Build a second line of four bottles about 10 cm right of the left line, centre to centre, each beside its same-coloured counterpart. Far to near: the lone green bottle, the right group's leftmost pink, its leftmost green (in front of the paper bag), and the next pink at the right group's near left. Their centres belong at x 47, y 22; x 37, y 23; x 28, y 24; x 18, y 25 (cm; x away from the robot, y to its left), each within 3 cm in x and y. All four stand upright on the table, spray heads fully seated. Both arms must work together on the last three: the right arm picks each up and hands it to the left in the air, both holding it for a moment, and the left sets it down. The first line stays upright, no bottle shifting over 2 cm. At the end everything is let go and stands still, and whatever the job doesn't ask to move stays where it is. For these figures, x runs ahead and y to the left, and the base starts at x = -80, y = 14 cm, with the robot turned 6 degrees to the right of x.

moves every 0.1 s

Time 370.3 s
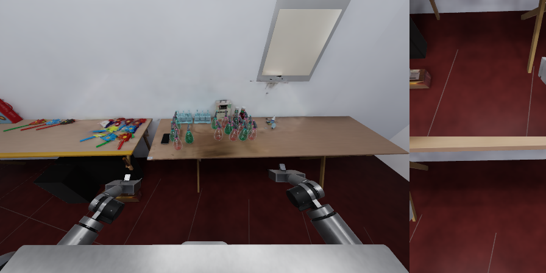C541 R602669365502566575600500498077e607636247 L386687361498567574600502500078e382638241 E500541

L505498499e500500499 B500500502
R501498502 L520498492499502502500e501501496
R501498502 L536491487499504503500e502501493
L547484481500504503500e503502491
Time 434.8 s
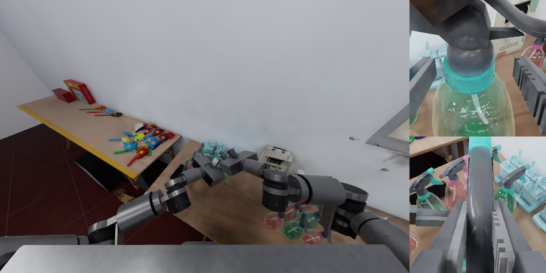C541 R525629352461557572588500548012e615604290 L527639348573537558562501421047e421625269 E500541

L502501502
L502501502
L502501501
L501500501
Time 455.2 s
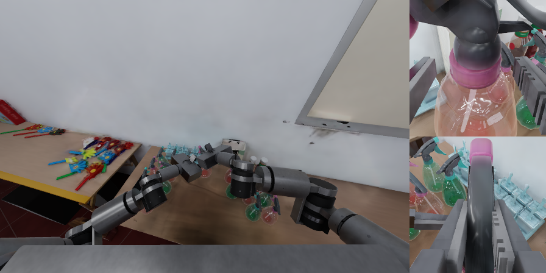C541 R493630366455557569583499555012e587602300 L495640362568537563568500427047e397632275 E500541

L502500502
L502501502e506501497
L502501502e506501496
L502501501
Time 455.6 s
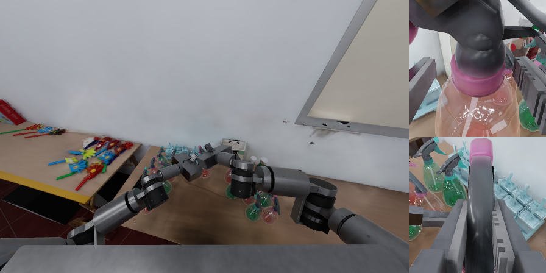C541 R493630366455557569583499555012e587602300 L495641363568537563568500427046e398632275 E500541

L502500501
L502500501
L502500502
L502501502
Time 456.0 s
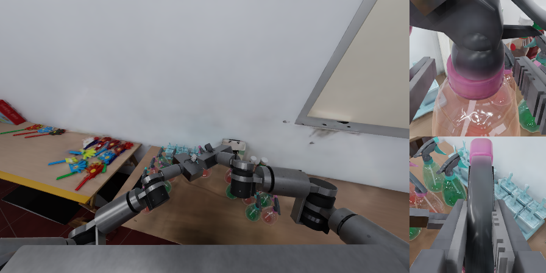C541 R493630366455557569583499555012e587602300 L496641363568537563568500427046e399631275 E500541

hold
L501500501
L502501501
L502501502
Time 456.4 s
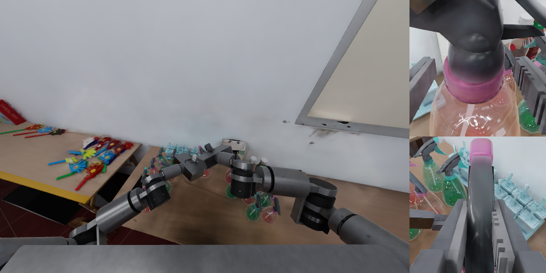C541 R493630366455557569583499555012e587602300 L497642364568537563568500427046e400631275 E500541

hold
hold
hold
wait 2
L500500500500500500460
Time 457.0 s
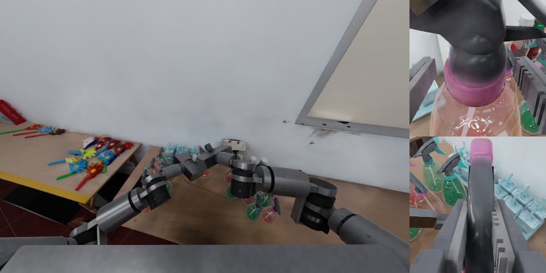C541 R493630366455557569583499555012e587602300 L497642364568537563568500427046e400631275 E500541

L500500500500500500460
L500500500500500500469
L500500500500500500469
L500500500500500500469
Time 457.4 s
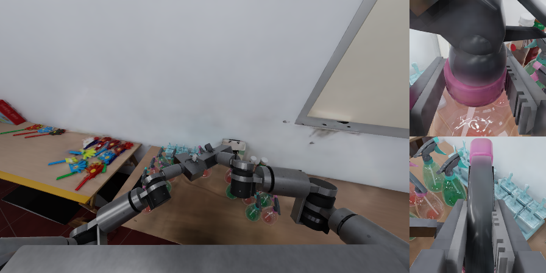C541 R493630366455557569583499555012e587602300 L497642364568537563568500427031e400631275 E500541

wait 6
R500500500500500500529
R500500500500500500529
R500500500500500500516
hold
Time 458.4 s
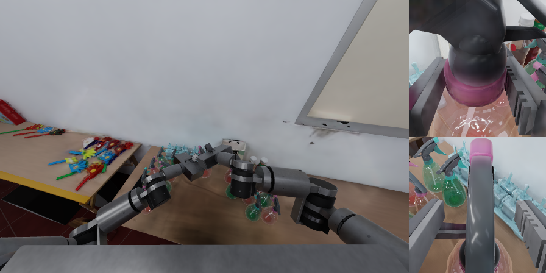C541 R493630366455557569583499555041e587602300 L497642364568537563568500427031e400631275 E500541

hold
hold
R505488491
R511476483
R512472481
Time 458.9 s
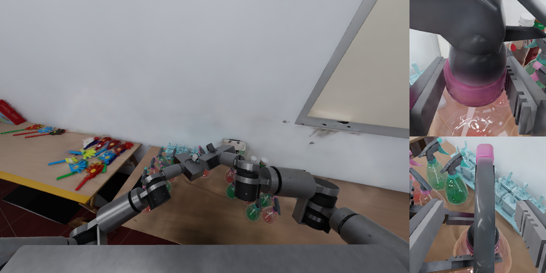C541 R495624361455558568584499555041e589602300 L497642364568537563568500427031e400631275 E500541

R513473481
R507485490e500505497
R501497499e497507496
hold
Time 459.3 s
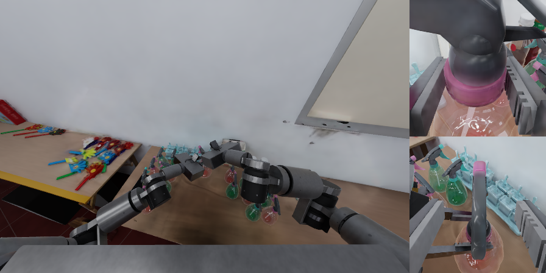C541 R498618358455557569584499555041e590602300 L497642364568537563568500427031e400631275 E500541

hold
hold
L499502500500499500490e501501497
L495510500498497502490e502502495
L489521499495494503490e502503493
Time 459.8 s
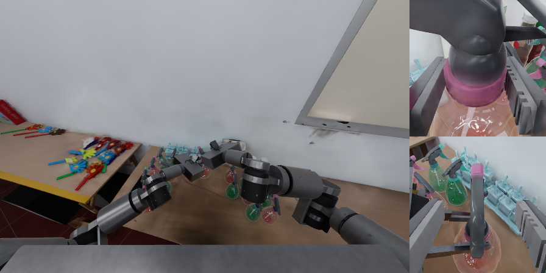C541 R498618358455557569584499555041e590602300 L496644364565539565571500429031e401632274 E500541

L483530499493491504490e502505491
L477536498492488506490e502505488
L471540496491485506490e503506486
L466541494492483507490e503507484
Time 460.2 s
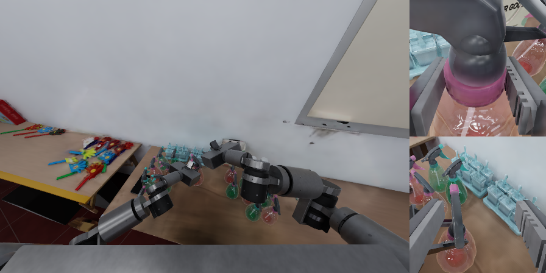C541 R498618358455557569584499555041e590602300 L484660364548553571584497445031e402634268 E500541

L461541492492481507490e504507482
L456538490494478506490e504507480
L453534487496476506490e505507479
L451528484498476506490e505506479
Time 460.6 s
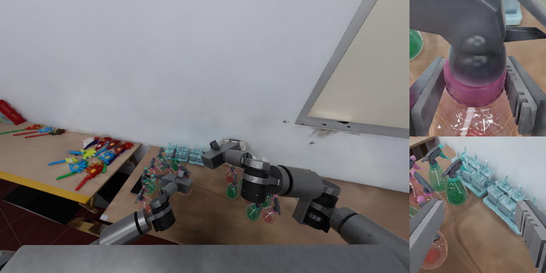C541 R498618358455557569584499555041e590602300 L464676359517562577597502477031e403637260 E500541

L451521482500476506490e505505478
L453512481503476505490e505505478
L457505478506477503490e505504478
L460499477508479503490e504503478
